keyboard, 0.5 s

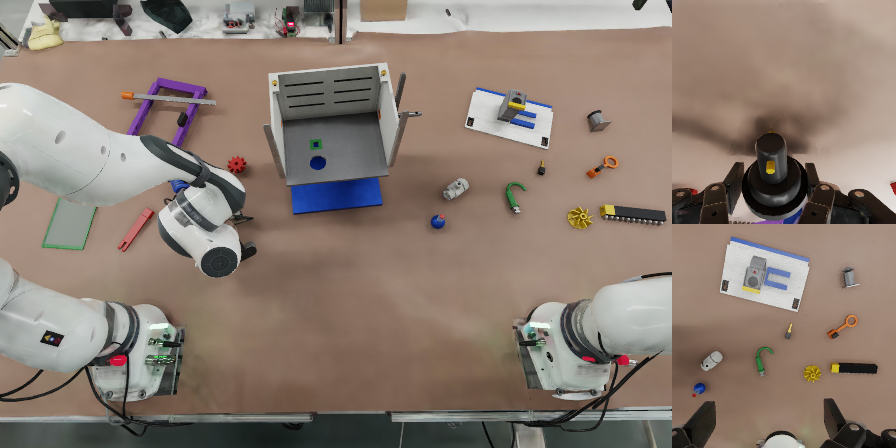R 580 449 574, 1 99 -13, 100 -2 -5, 86. L -352 912 369, -38 71 59, -85 -2 -52, 52. Camera 935, -1 94 35, 100 1 0

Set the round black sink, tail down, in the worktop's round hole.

L> d3 r50 s8 i3 q12 l3 x40
